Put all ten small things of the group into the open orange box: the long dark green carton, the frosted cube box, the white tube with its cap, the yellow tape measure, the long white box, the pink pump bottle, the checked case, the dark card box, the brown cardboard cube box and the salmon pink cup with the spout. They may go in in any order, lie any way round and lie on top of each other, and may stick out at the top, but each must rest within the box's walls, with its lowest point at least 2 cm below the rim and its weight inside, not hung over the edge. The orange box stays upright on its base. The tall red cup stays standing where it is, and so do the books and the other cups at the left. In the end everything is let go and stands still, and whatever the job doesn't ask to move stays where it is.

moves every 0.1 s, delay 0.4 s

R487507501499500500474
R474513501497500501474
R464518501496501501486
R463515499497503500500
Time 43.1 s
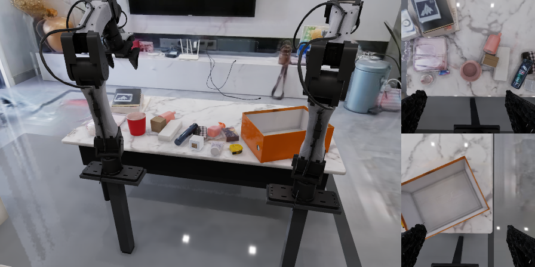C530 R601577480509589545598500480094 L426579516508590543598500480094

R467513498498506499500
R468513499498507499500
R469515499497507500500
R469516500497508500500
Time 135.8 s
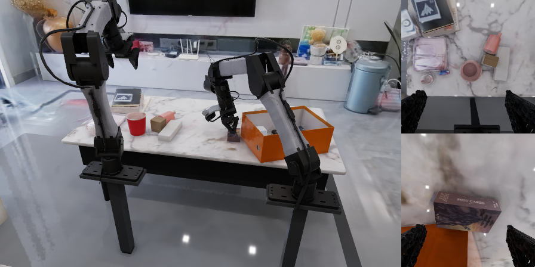C530 R531644511527596498502502600094 L426579516508590542598500480094

R503503500501504500500
R504502499500504500500
R504501498500504500500
R504501498500503500500
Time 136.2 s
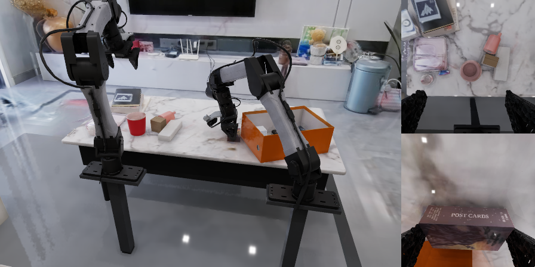C530 R532649511527596497509501600094 L426579516508590542598500480094

R503500499
R501498500500501500467
R500497501500500500467
R500497501500500500480
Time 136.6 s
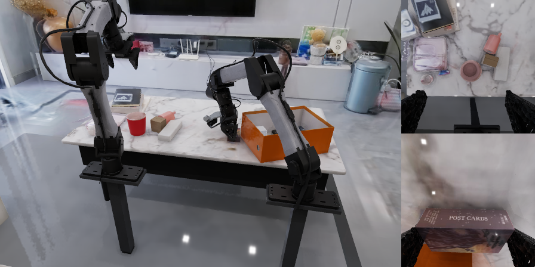C530 R533650511527596496511501599094 L426579516508590542598500480094

R500497500500500500480
R500497500500500500480
R500479501
R500460501
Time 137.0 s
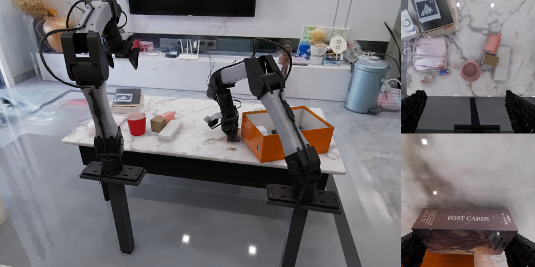C530 R533650510527596496512501599082 L426579516508590542598500480094

R500440500502506503490
R501429497503512505490
R504428492506516508490
R504425490509517510490
R503426490511518512490
R500427493513519514490
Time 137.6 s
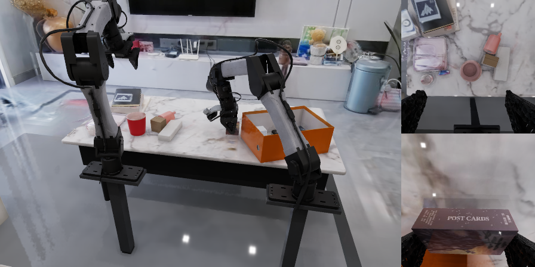C530 R531640513524597497517499599082 L426579516508590542598500480094

R506443488509521513490
R514458480504523512490
R520473473498524510490
R523484469494524508490
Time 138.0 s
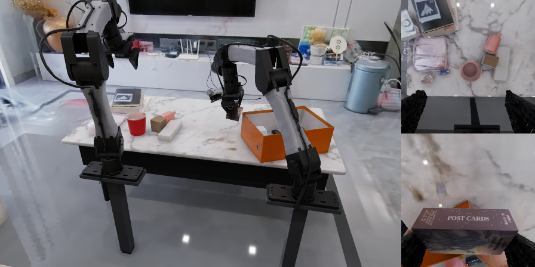C530 R532621512513599503534492594082 L426579516508590542598500480094

R521490469492524508490
R519491469493524508490
R519489469493524508490
R519487469494524507490
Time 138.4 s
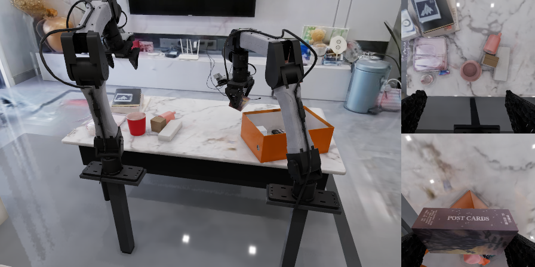C530 R539612507504600502556496583082 L426579516508590542598500480094

R518487470494523507490
R516489471495520506490
R513491474496517506490
R506491481498511504490
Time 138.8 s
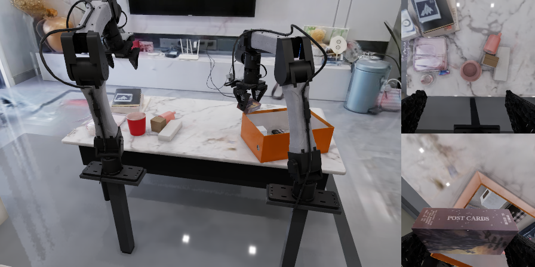C530 R546613500498600492575507566082 L426579516508590542598500480094

R504492484499508504490
R503492485499507503490
R505493484499507503490
R506492487500507503490
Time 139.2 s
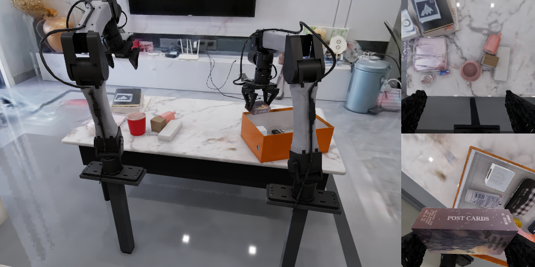C530 R552612493492599488586513549082 L426579516508590542598500480094

R505492487500506503490
R505493488500505502490
R504494487500505502490
R503494489500504502490
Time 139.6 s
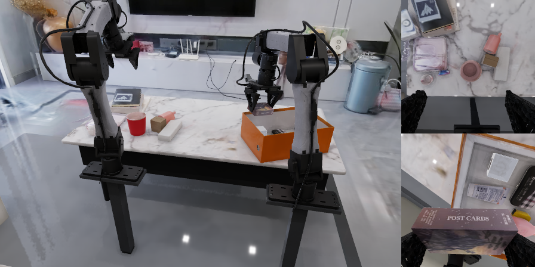C530 R554612490490598486589516543082 L426579516508590542598500480094

R501493491501503502490
R499492494
R499492494
R499492494
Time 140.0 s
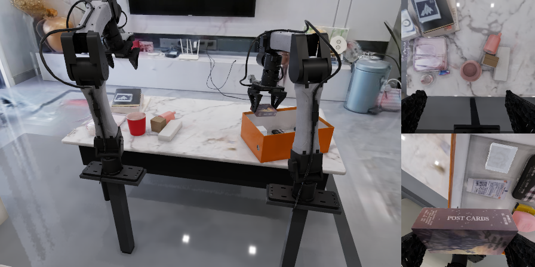C530 R556612488488598484591517537082 L426579516508590542598500480094

R499492494
R499494494
R499496496
R499500498
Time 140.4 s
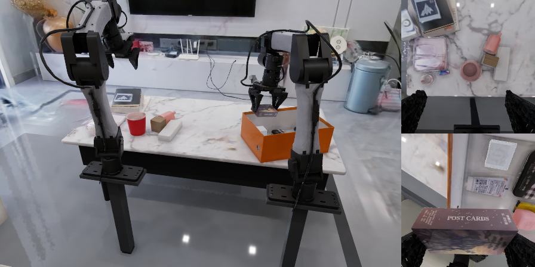C530 R556612488488598485592517536082 L426579516508590542598500480094

hold
hold
hold
hold
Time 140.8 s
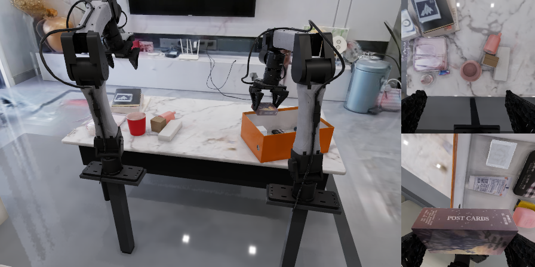C530 R556610487486598487592518536082 L426579516508590542598500480094

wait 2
R506511493496501500490
R512520487492503500490
R517528484490505500490
R518528488491506500490
R515530492493505500490
R513533496495504501490
R511537498498502501490
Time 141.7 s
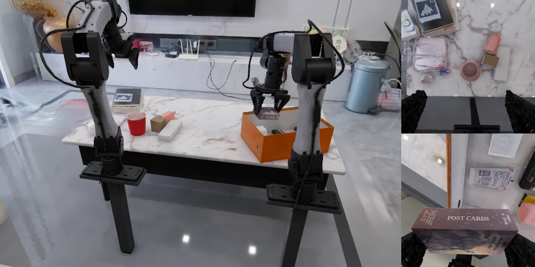C530 R559615482486596477593520531082 L426579516508590542598500480094

R510540501
R507543504
R505544507504498501490
R503540510504497501490
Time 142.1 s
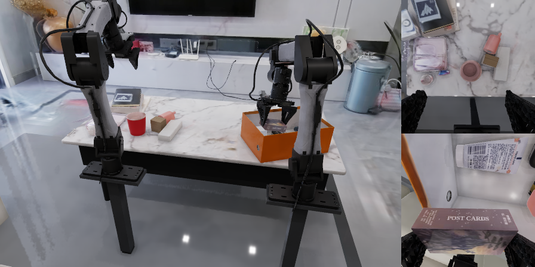C530 R564624476485594469595522522082 L426579516508590542598500480094

R502536512504497501490
R502525513504497500490
R502516511504498500490
R502510509503498500490
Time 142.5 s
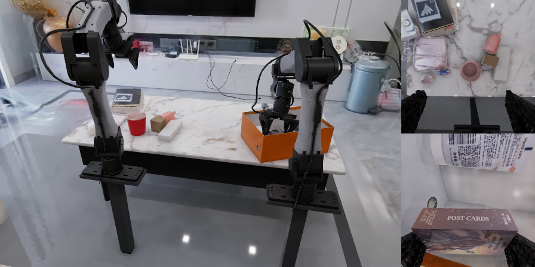C530 R566636474485593468595523520082 L426579516508590542598500480094

R502508506
R502507504500498500514
R502507503500498500513
R502506503500498500511
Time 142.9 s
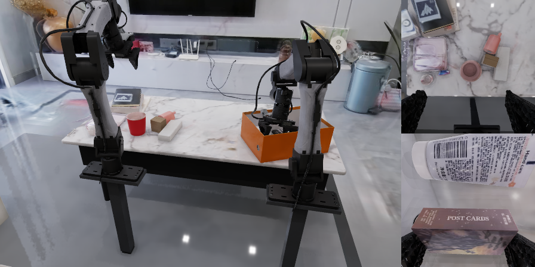C530 R566640476485594470595522521082 L426579516508590542598500480094

R501504503
R501503502
hold
R501480500
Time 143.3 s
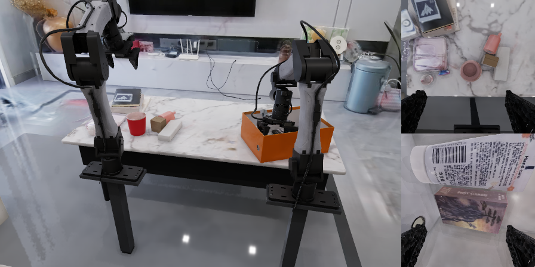C530 R566641476485594470595523522094 L426579516508590542598500480094

R501459500
R501436500502501499500
R501419498504501499500
R492414494509503498500
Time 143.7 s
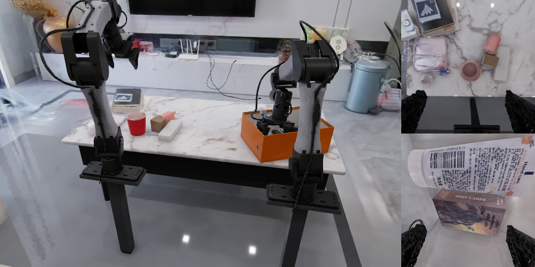C530 R566642477485594471595523523094 L426579516508590542598500480094

R484414491512504498500
R472437491510505497500
R463458493508506496500
R458479497505508495500
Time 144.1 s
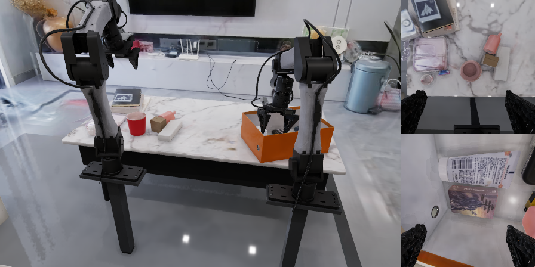C530 R566624481484596477595522525094 L426579516508590542598500480094

R459488502505509494500
R460492509510511494490
R460496515514512495490
R460501520517512495495
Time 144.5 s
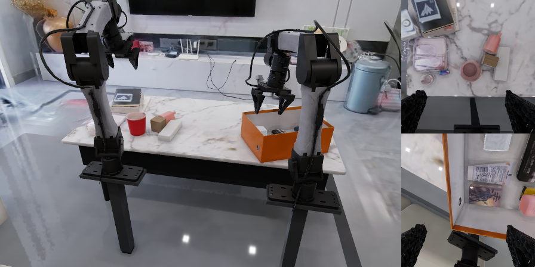C530 R555611481485598486595518526094 L426579516508590542598500480094

R459504522518512496500
R460508522519513496500
R460511522519513496500
R460513523520513497500
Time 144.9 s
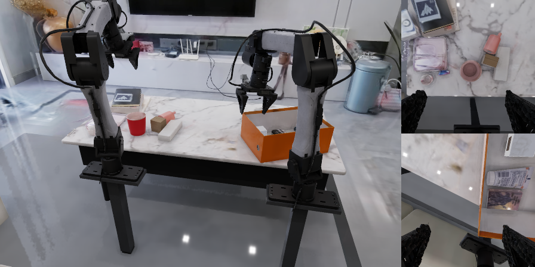C530 R541610481489599494597512523084 L426579516508590542598500480094

R459513525521513497500
R459511526523513498500
R458510527523513499500
R457509526524513500500
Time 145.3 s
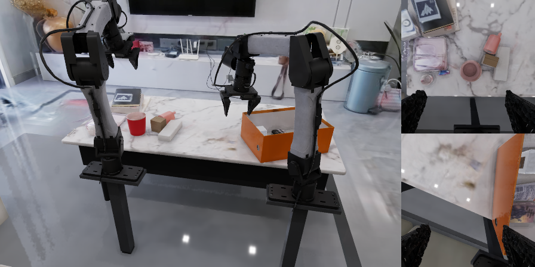C530 R528614483493599507598505519084 L426579516508590542598500480094

R457508527524513500500
R457507526524512500500
R456506526524512501500
R455502528525512503500
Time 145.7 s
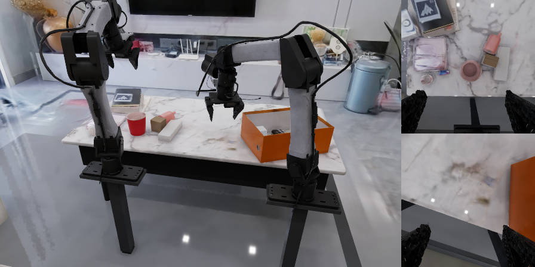C530 R515620486497597523599500514084 L426579516508590542598500480094

R452496529526511504500
R449492530527511506500
R448491529527510506500
R449492527526510506500
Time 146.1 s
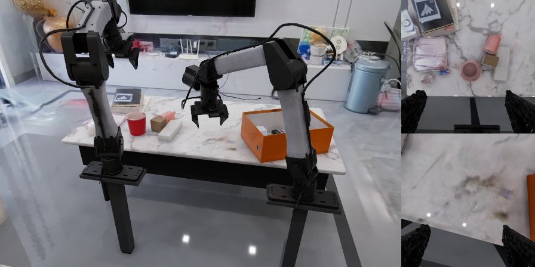C530 R503628488504593536599493508084 L426579516508590542598500480094

R450493526525510506500
R451493524525510506500
R452493523524509506500
R466488518520508506500
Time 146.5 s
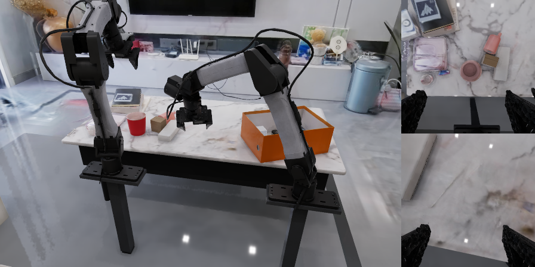C530 R490633493506586551600492503084 L426579516508590542598500480094

R469487516518507506500
R472486515517507506500
R469487515517506506500
R475489510514505504500
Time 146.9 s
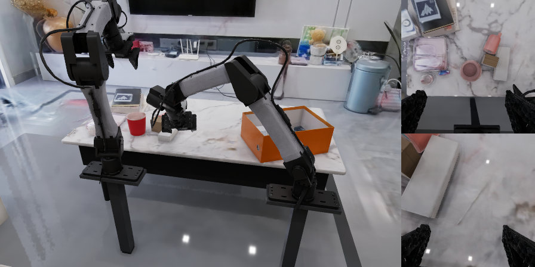C530 R476638497508577563600492498084 L426579516508590542598500480094

R478489508513504504500
R480487508512504504500
R483486508511504504500
R484488506511504504500
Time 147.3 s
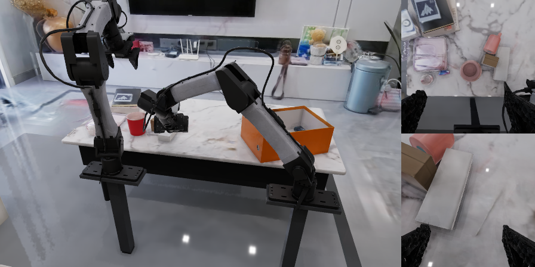C530 R470639500508572569600494494084 L426579516508590542598500480094

R486489504510504503500
R486490503510504503500
R485489504509504503500
R489489503509504502500
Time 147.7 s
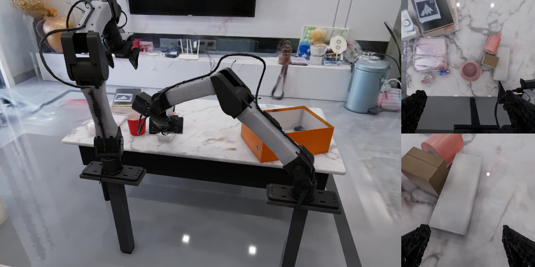C530 R466639502508569572600496493084 L426579516508590542598500480094

R492488502508503502500
R496488501507503501500
R496487500507503501500
R496487500507503502500
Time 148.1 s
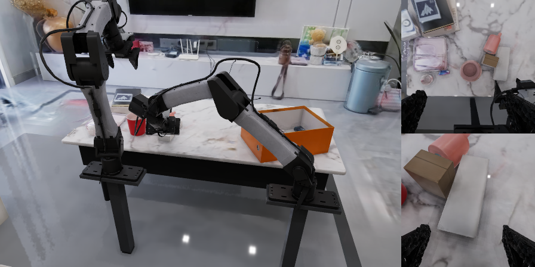C530 R462640503507567574600498492084 L426579516508590542598500480094

R495488501507503502500
R495489501506502502500
R497492501504502501500
R500496501503501501500
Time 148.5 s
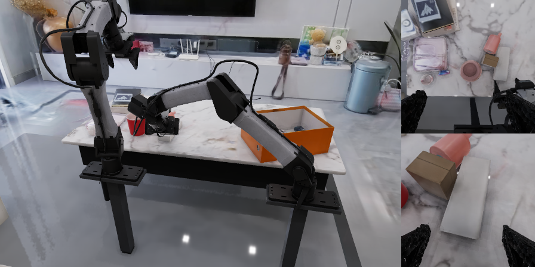C530 R462639503508566574600497492084 L426579516508590542598500480094

hold
R502502500
R502503500
R501502500
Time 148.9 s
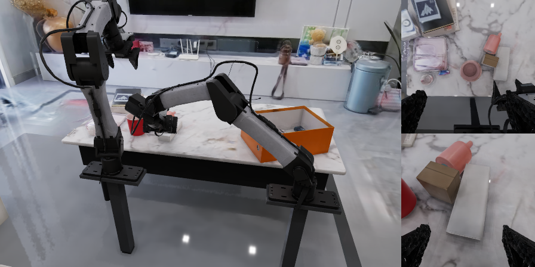C530 R461636503508563578599500490084 L426579516508590542598500480094

hold
R498498501
R498497500
R499497500
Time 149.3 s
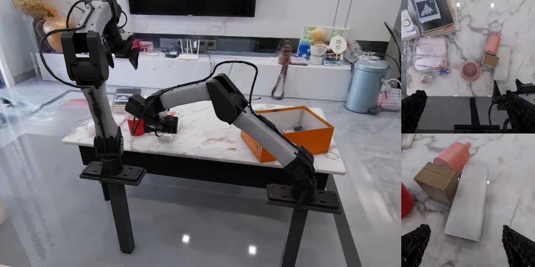C530 R462638503509562578599498490084 L426579516508590542598500480094

R500497500
R500497500
R499496500
R499495500
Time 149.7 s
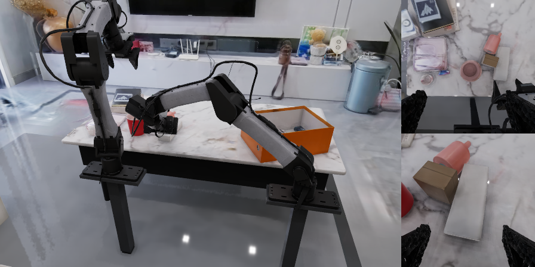C530 R461638503509562578599499490084 L426579516508590542598500480094

R499496500
R499505507499500500500
R500514513
R499522518
R499531522
R501537523
R501540520
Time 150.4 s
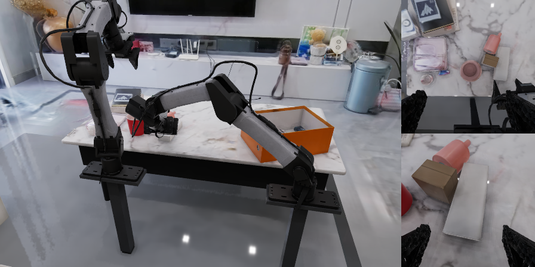C530 R461638503509562578599499490084 L426579516508590542598500480094

R499533512
R497524506
R496518503
R497517503
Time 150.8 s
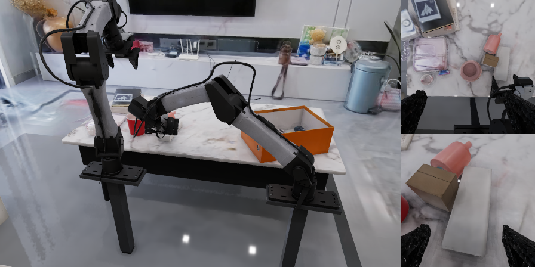C530 R462643509509561579599500489084 L426579516508590542598500480094

R498517502
R498517502
R499515502498500499460
R500509502499500500460
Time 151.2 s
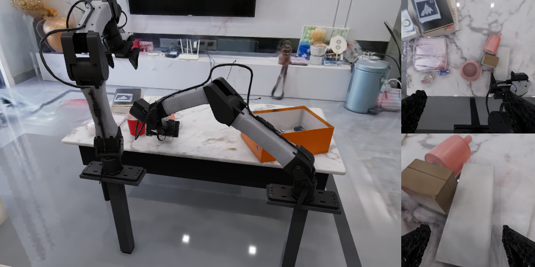C530 R462644510509561579599500489084 L426579516508590542598500480094

R500502502500501501468
R501501501500500500482
R500501500500500500484
R500501500500500500484
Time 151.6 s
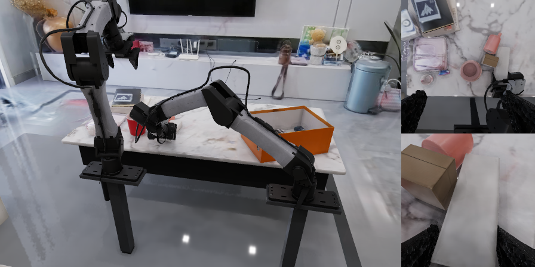C530 R461649510509562578599499490050 L426579516508590542598500480094

R500501500500500500484
R503481499
R506461499
R524446496499503500490
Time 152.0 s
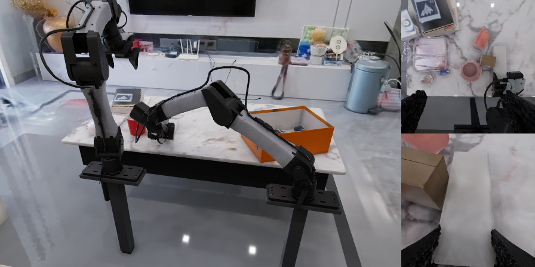C530 R461649510508562578599499490049 L426579516508590542598500480094

R540430493498505501490
R537433494500505502490
R544431493501507504490
R551438490501508505490
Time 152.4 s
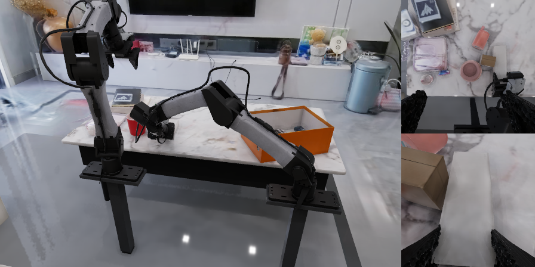C530 R462648510509563577599497490049 L426579516508590542598500480094

R564444484499509503490
R568440485499510503490
R548449490500508504490
R549451489500509504490
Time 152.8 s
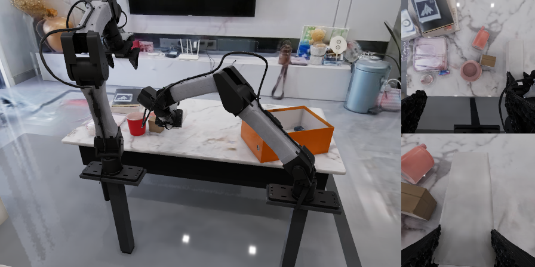C530 R474633509512565575599498486049 L426579516508590542598500480094

R555455484499510503490
R561461481497511501490
R560459483498512501490
R556464484499512502490
